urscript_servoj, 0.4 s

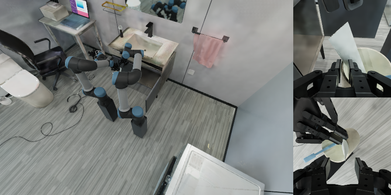R joints -152 -71 79 -87 -68 -20, 408 225 460, -33 25 -91, 65 -64 -41, 40. L joints -166 -88 126 -116 -145 106, 394 280 376, 7 -82 -56, -100 -9 0, 11. Camera -499 -637 1674, 46 26 -85, 49 -87 0
servoj([-2.6487, -1.2357, 1.3738, -1.5222, -1.1875, -0.3484]) # right
rq_move(136) # right
servoj([-2.8966, -1.5276, 2.2027, -2.0178, -2.5252, 1.8493]) # left
rq_move(221) # left

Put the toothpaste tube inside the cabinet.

servoj([-2.6085, -1.1462, 1.3546, -1.5298, -1.2089, -0.4388]) # right
rq_move(135) # right
rq_move(254) # left
